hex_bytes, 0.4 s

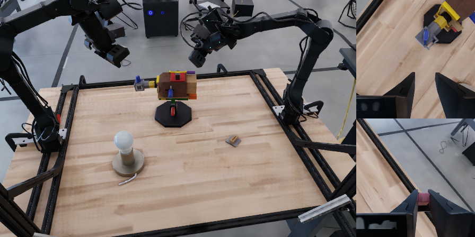R 71 505 951, -53 60 61, 49 -37 79, 12. L -216 451 753, 27 94 20, 70 -5 -72, 23. Camera 726, 0 69 73, 100 0 0

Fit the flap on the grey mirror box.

8AA7CC70079C85F6DDFFF800800800800800800B3E
